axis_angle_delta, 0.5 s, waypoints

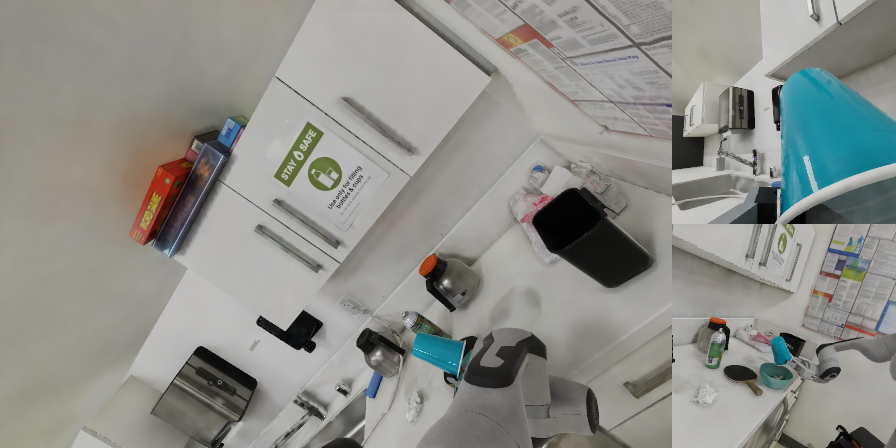R 501 -16 142, 24 94 24, 97 -23 -9, 5. Camera 116 -656 659, 66 75 -10, 38 -44 -82

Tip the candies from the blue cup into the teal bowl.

position: -0.1 -0.1 -0.3; rotation: 0.92 0.27 -0.27 0.9; gripper: 0.5
